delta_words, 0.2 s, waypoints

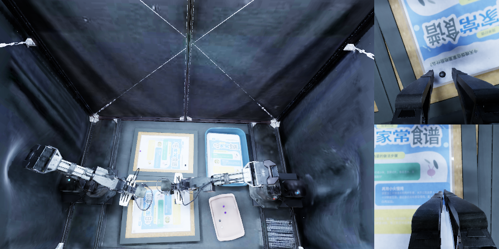R -65 1177 182, -58 82 -2, -4 -1 100, 0. L -232 1183 167, 34 94 -8, -22 0 -98, 25. Camera 1238, 3 90 44, 100 -3 0

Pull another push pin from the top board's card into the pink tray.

R right 4 down 22 away 1 tipright 2 L left 6 down 13 away 1 tipleft 1 open 1
